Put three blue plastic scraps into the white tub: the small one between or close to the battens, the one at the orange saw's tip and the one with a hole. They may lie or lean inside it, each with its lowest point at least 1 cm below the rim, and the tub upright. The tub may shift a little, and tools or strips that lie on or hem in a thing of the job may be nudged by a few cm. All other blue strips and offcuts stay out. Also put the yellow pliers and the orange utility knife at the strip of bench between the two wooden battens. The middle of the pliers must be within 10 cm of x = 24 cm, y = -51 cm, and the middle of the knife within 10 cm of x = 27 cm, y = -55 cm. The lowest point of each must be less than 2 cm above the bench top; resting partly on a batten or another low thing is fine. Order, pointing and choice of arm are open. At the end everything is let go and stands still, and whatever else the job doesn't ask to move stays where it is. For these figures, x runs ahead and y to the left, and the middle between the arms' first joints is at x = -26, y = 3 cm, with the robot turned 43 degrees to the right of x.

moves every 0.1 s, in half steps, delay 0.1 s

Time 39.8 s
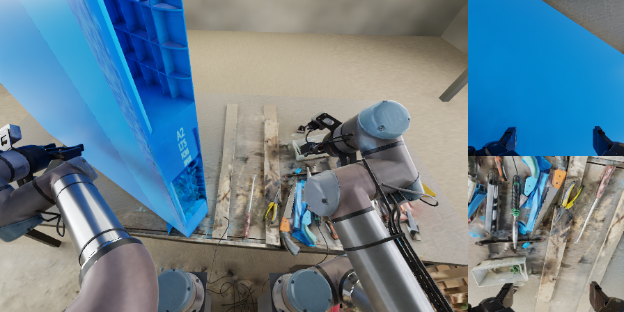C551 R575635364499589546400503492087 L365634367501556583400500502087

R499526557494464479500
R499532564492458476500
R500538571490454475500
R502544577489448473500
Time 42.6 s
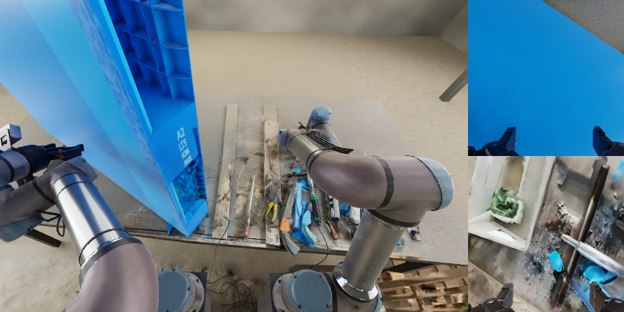C551 R597719424501600505551503414087 L365634367501556583400500502087

R533600510491456502500
R529586508493462501500
R525574506494468502500
R520558502496476501500
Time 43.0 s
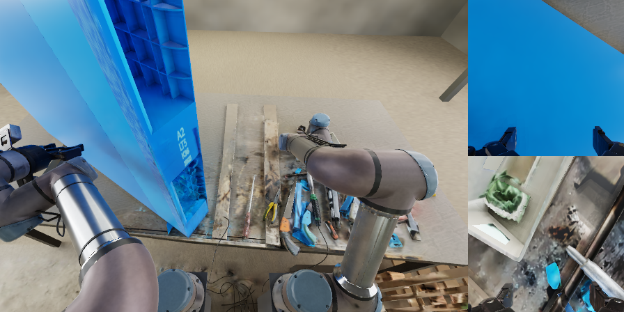C551 R601731425500600501566501425087 L365634367501556583400500502087

R514542502496482501500
R510526503498488501500
R506514501498494501500
R504508502
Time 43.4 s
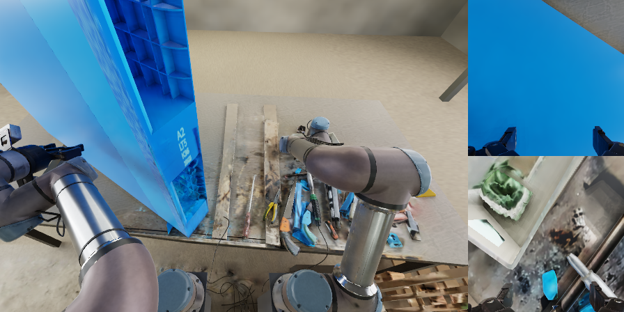C551 R602736425500600500571500430087 L365634367501556583400500502087

R501504502
hold
hold
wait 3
R496508498500492500460
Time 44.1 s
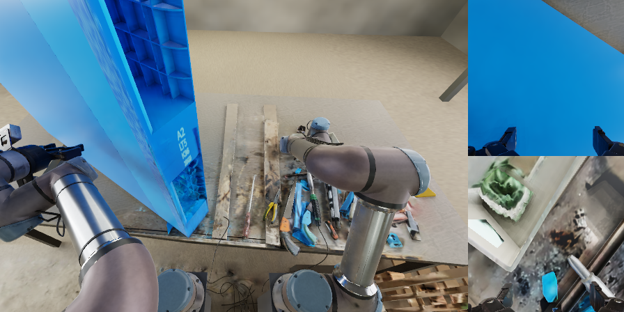C551 R602736425500600500571500430087 L365634367501556583400500502087

R492514496500486500460
R492516496500486500460
R491520495500488500490
R492524496500492500461
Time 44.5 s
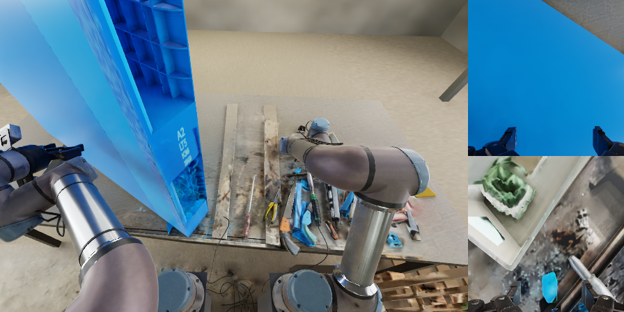C551 R602738425500600500574500433057 L365634367501556583400500502087

R495526497500496500477
R496526498500498500487
R497524500500498500487
R497522500
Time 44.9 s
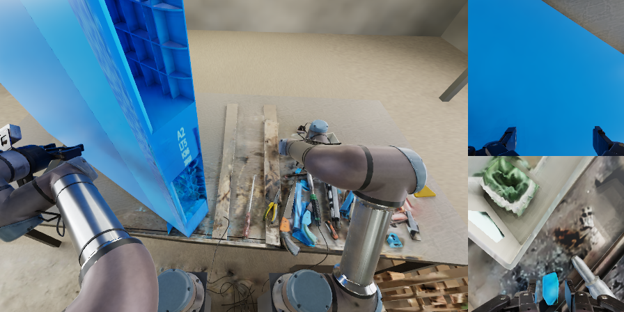C551 R602740424500600500575500434034 L365634367501556583400500502087

R497522500
R499520498
R499518498
R499516498
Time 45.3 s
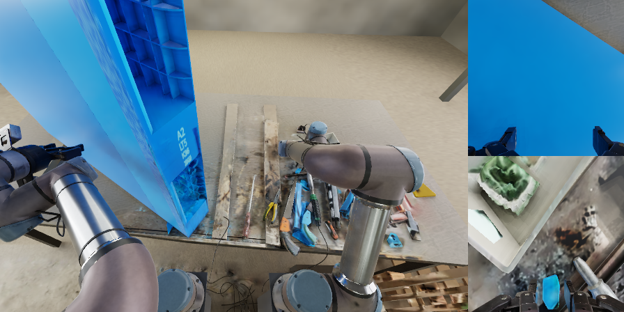C551 R602743424499600500576500435034 L365634367501556583400500502087

R499514498
R499514498
R499512498
R499512498
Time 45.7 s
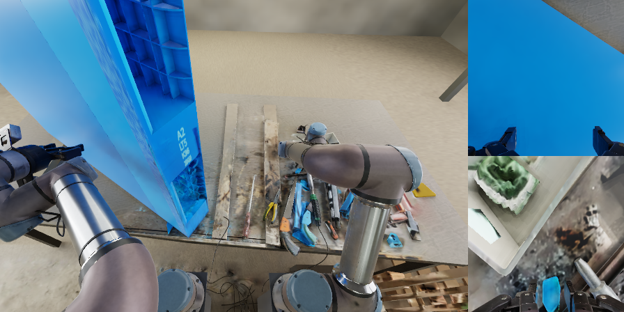C551 R602744424499600500576500435034 L365634367501556583400500502087

R499510498
R499510498
R499510498
R499510498
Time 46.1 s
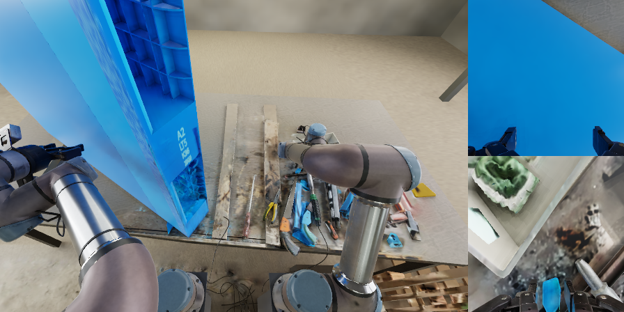C551 R602745424499600500576500435034 L365634367501556583400500502087

R499510498
R499510498
R499510498
R499510498
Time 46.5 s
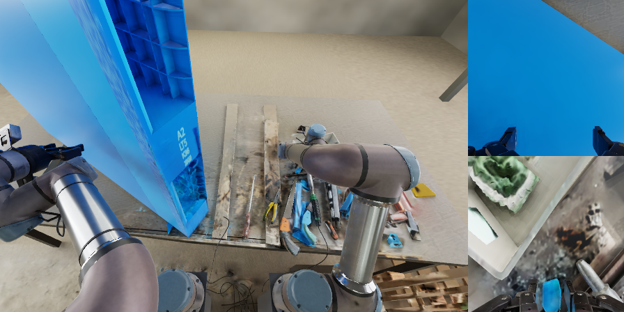C551 R602746424499600500576500435034 L365634367501556583400500502087

R499508498
R499506498
R499504498
R499502498
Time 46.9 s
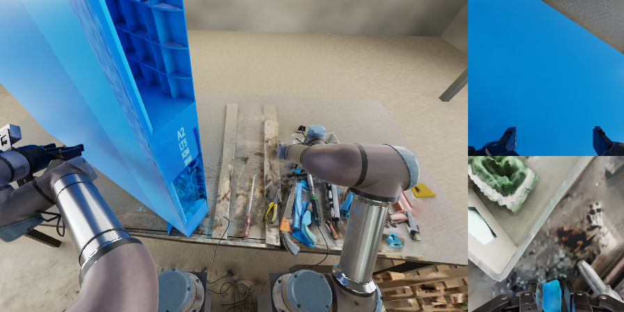C551 R602747424499600500576500435034 L365634367501556583400500502087

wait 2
R497502500
R497502500
R498504501
R500504500
R500504500
R500504500
hold
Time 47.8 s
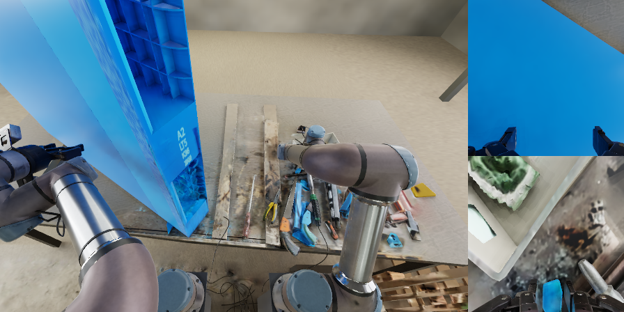C551 R601748424499600500576500435034 L365634367501556583400500502087

R501504502
R502504499
R500500500
hold
R500498500
R500496497
R500494497
R500492497
R500490497
R502492499
R501492502
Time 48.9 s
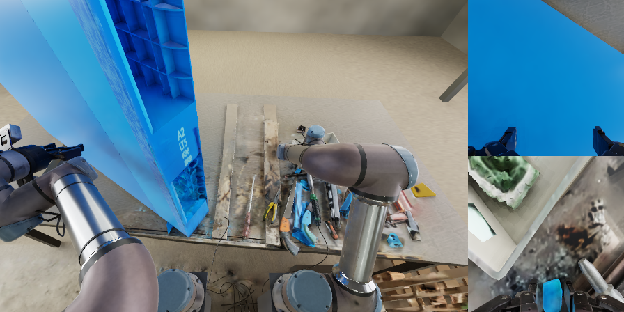C551 R601748424499600499576500435034 L365634367501556583400500502087

R501494502
R501500502
R502502503
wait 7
R500500500500500500466
R500498500500500500466
R500498500500500500466
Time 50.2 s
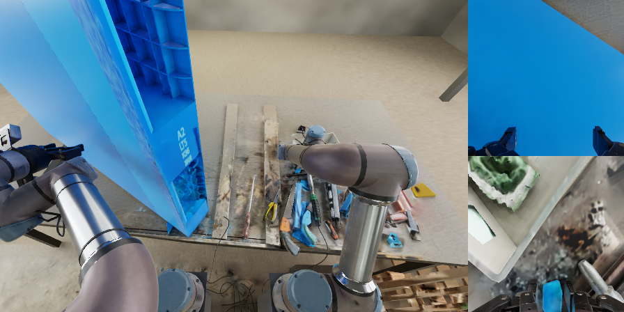C551 R601748424499600500576500435034 L365634367501556583400500502087

hold
R500500497499500498478
R500500497499500498478
R500500497499500498478
R500492497
R499484498
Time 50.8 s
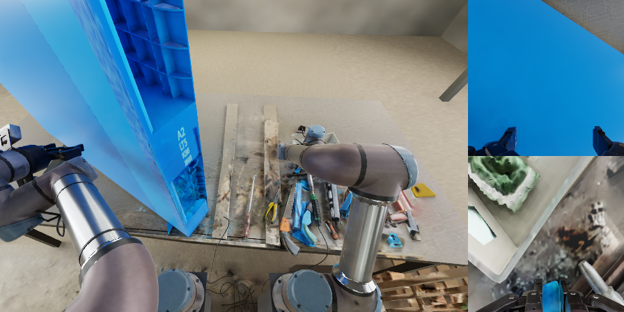C551 R601748425500600500576500435022 L365634367501556583400500502087

R499460498
R497434500
R498394501
R498360501
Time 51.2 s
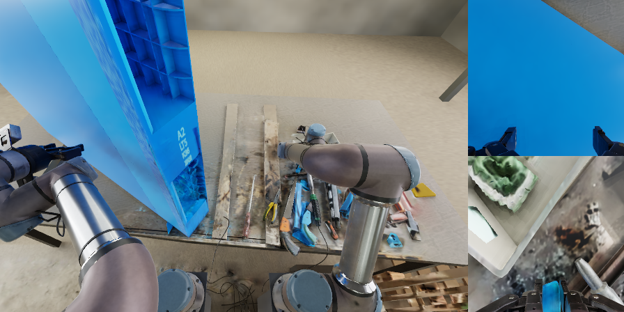C551 R602743424500600499576499435022 L365634367501556583400500502087

R513346520
R527340537
R530372542501490502490
R531406539501480502490
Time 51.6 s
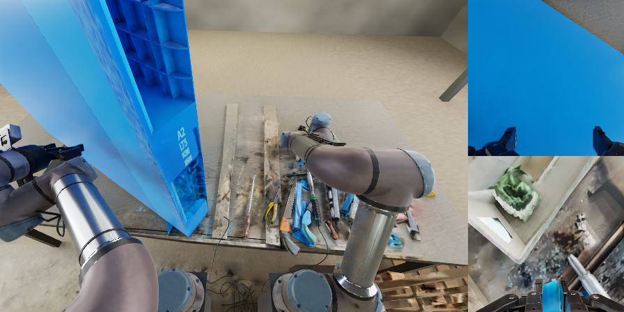C551 R603726427500600499576499435022 L365634367501556583400500502087

R521442527501482502490
R512466516500484500490
R506482508500490500490
R502490503
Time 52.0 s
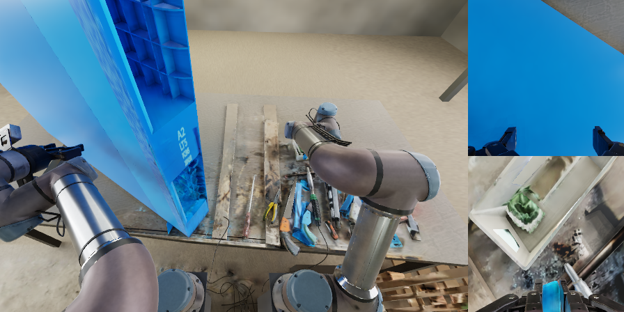C551 R606719430500600499580500441022 L365634367501556583400500502087

R501494502
R501496502
hold
hold
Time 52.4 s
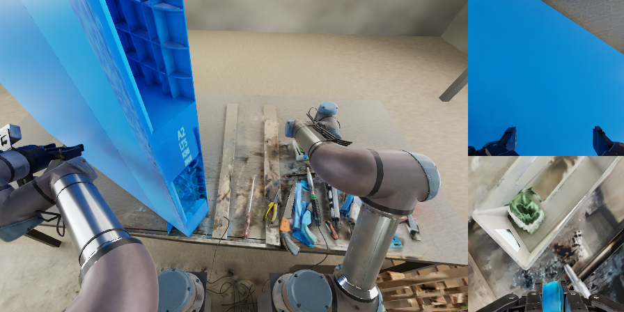C551 R606719430500600499581500442022 L365634367501556583400500502087

R503500508502498499490
R512500526502490499490
R527502550500478500490
R544506580500464500490
R563512603500450500490
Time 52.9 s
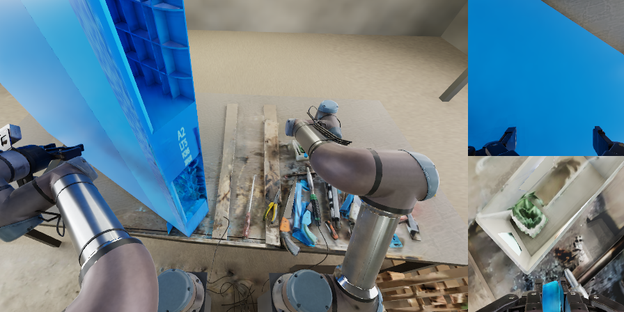C551 R608718434500600500584500447022 L365634367501556583400500502087

R579516621500438500490
R592522628500432500490
R600528628500428500490
R599532618498430501490
